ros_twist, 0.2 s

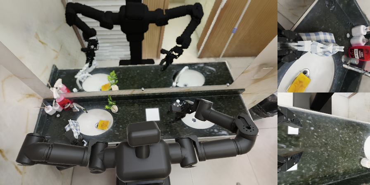R 307 -231 125, -1 49 -87, 100 3 1, 67. L 200 494 80, 52 36 -78, 56 -83 -2, 17. Camera -95 13 1272, 49 -1 -87, -5 -100 -1

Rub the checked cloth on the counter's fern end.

right_twist: {linear: {x: 0.000, y: 0.000, z: 0.000}, angular: {x: 0.00, y: 0.00, z: 0.00}}
right_gripper: {position: 0.068}
left_twist: {linear: {x: 0.103, y: 0.270, z: 0.010}, angular: {x: -0.02, y: 0.02, z: 1.12}}
left_gripper: {position: 0.000}
